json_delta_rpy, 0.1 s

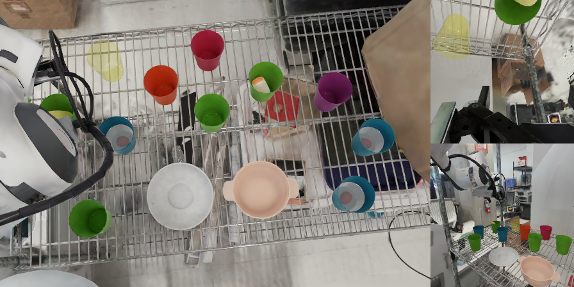R 850 305 225, 56 19 -81, -26 97 5, 89. Camera 531 -2 855, 25 -2 -97, -8 -100 0

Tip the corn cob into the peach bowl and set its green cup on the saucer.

{"arm": {"position": {"x": 0.3, "y": -0.2, "z": -6.8}, "rotation": {"roll": 0.1, "pitch": -0.5, "yaw": 0.3}}}
